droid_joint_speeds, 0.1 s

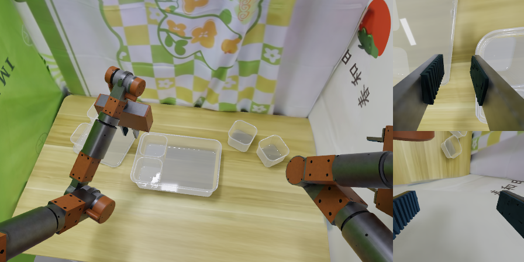R joints -29 108 111 -142 125 -150 26, 383 -363 378, 56 0 -83, 83 0 56, 88. L joints -128 -103 108 -81 2 120 -13, 557 254 98, 2 4 -100, -14 -99 -4, 30. Camera 67 -24 953, 52 6 -85, 12 -99 0

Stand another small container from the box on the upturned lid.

[0.00, 0.00, 0.00, 0.00, 0.00, 0.00, 0.00, 0.00, -0.02, -0.14, 0.51, 0.22, -0.31, -0.14, -0.87, 0.66]
